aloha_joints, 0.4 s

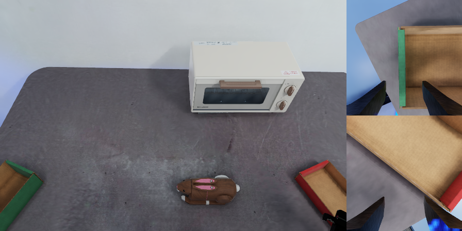R joints -56 56 37 -50 -13 -24, 145 -452 76, 34 -15 -93, -50 -86 -5, 44. L joints 58 74 52 -54 0 -7, 136 517 101, 11 23 -97, 91 -42 0, 44. Camera 3 -5 739, 62 -1 -79, -1 -100 1
[1.004, 1.292, 0.907, -0.937, 0.006, -0.131, 0.50, -0.986, 0.976, 0.640, -0.877, -0.227, -0.413, 0.50]

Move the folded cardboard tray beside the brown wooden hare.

[1.008, 1.299, 0.916, -0.932, 0.003, -0.144, 0.50, -1.033, 0.954, 0.617, -0.783, -0.112, -0.187, 0.50]
